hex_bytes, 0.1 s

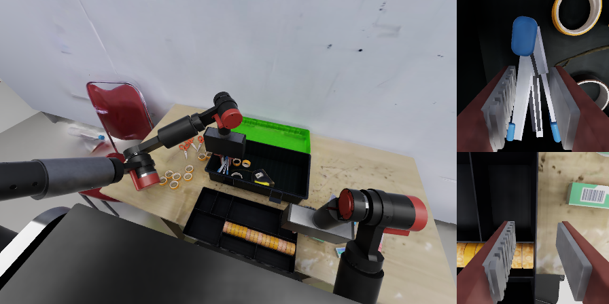R 207 577 158, 5 99 13, 95 0 -31, 29. L -18 607 432, 1 100 0, 95 -1 -30, 22. Base. Head 18 52. Camera 660, -1 78 62, 100 1 0

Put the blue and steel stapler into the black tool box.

80080080080080080097F7FE7FF81A800800800FFF800800800800800
